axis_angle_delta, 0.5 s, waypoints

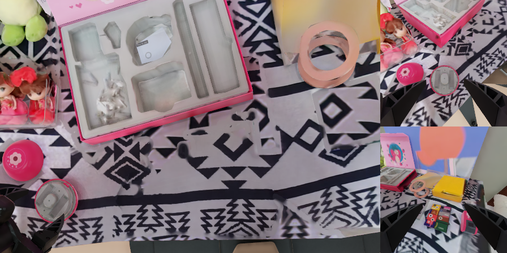R 262 -403 208, 75 33 -57, 39 -92 -2, 89. L 176 355 77, 39 -31 -87, -62 -79 0, 89. Camera 147 -18 904, 17 12 -98, -8 -99 -13

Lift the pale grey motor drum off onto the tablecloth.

left position: 0.8 -0.6 -2.8; rotation: -0.83 -0.55 -0.10 0.3; gripper: 9.0
